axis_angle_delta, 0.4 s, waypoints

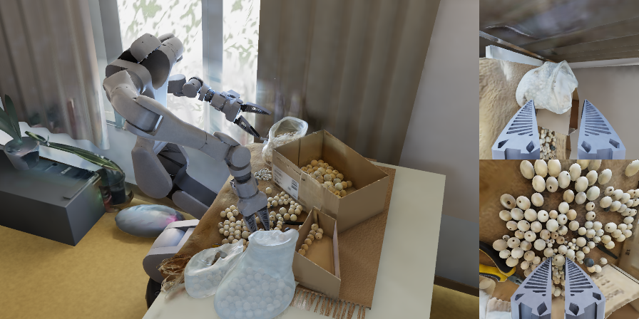R 514 -226 36, 28 2 -96, 61 77 20, 32. L 359 268 174, 93 1 -37, 37 -2 93, 119. Camera 880 -1466 1232, -28 78 -56, 94 34 0

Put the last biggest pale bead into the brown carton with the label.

right position: 0.6 0.0 -0.6; rotation: 0.04 -0.87 -0.49 0.7; gripper: 3.1
